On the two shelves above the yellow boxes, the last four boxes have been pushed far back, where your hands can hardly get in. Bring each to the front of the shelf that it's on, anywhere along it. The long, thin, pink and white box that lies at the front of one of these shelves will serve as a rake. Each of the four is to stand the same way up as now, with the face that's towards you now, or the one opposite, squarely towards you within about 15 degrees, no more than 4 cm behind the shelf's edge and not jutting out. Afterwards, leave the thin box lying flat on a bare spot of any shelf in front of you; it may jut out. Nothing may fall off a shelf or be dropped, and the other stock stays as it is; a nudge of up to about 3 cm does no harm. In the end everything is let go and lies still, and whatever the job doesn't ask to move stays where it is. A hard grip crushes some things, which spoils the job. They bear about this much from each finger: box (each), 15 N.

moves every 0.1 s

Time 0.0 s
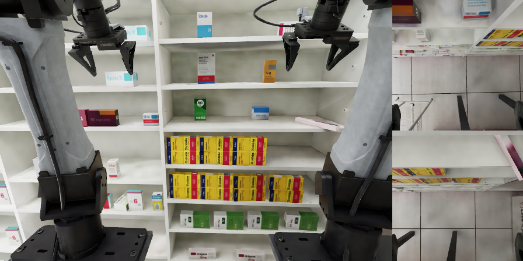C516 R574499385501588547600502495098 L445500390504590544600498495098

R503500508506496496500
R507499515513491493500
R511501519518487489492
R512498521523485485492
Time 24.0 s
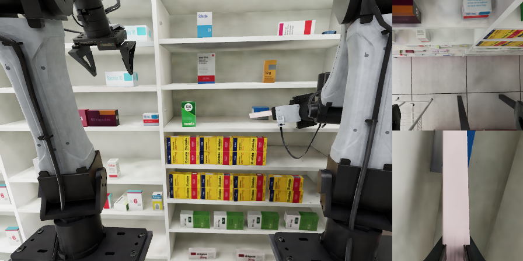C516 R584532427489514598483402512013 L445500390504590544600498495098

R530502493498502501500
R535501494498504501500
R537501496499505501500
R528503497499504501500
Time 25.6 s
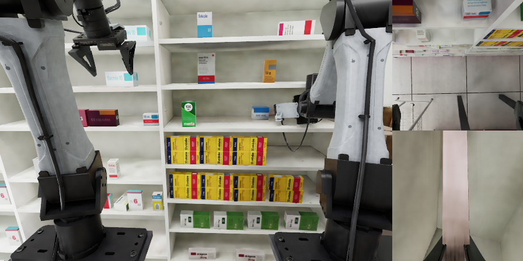C516 R601534443524517596487403520013 L445500390504590544600498495098

R482500509
R483497505502498502500
R481495503502497502500
R479496502502488502500
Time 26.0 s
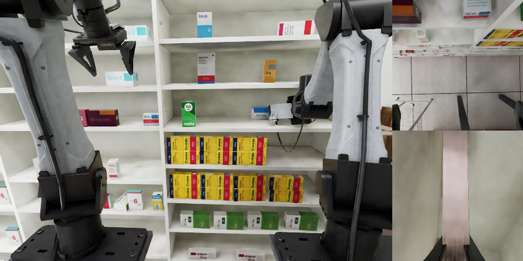C516 R595535445521518596487403521013 L445500390504590544600498495098

R479497501502480502500
R483497499501475502500
R487498497501472501500
R489497497501473500500
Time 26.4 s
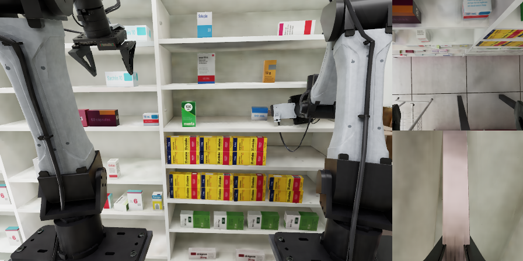C516 R594534445504517599485403517013 L445500390504590544600498495098

R487499498501473500500
R480501497500475501500
R476502496500477501500
R471502493500477501500
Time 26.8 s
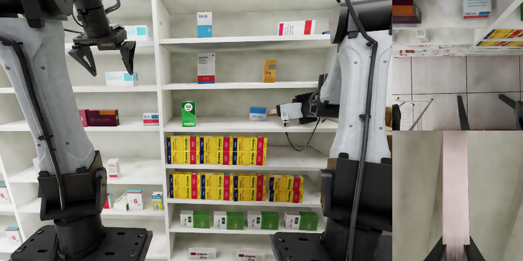C516 R592533444484515598482402513013 L445500390504590544600498495098

R469501491500477502500
R475502488499476502500
R482502485499475502500
R487501482500475502500
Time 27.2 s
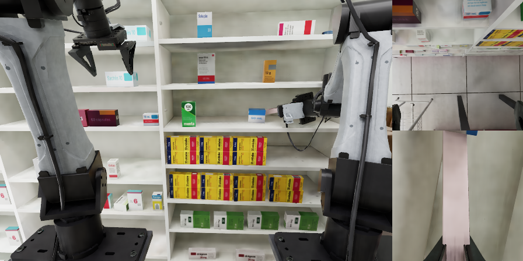C516 R588533442466515593480402508013 L445500390504590544600498495098

R488502480499476503500
R486504483499481503500
R485503485499484502500
R487503486499487502500
